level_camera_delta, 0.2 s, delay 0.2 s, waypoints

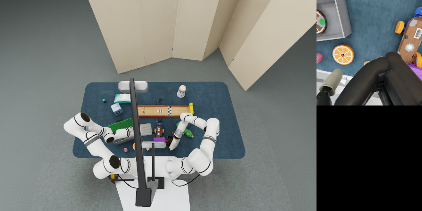R 45 1224 251, -43 79 43, 3 49 -87, 22, tips -17 97 116, -34 122 143, -32 80 87, -42 81 67, -56 83 55. L -113 1085 273, -4 100 -8, 98 6 21, 93, tips -1 74 139, 9 159 144, 18 80 84, 35 78 77, 50 82 63. Camera 1260, -2 90 43, 100 2 0

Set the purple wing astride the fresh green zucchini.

R497500502501500501483t500500501i500500500m500500500 L587517489491514495510t500499501
